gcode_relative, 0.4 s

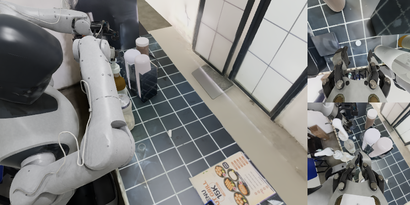R 351 188 355, 31 73 -61, 92 -39 1, 0. L 384 453 157, 43 -8 -90, -17 -99 1, 54. Camera 261 -528 852, 25 59 -77, 92 -39 -1

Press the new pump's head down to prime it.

T1 G91 G1 X-0.2 Y-1.0 Z-7.6 A0.4 B-0.1 C-0.1 S0.0
T2 G91 G1 X0.0 Y0.0 Z0.0 A0.0 B0.0 C0.0 S55.3
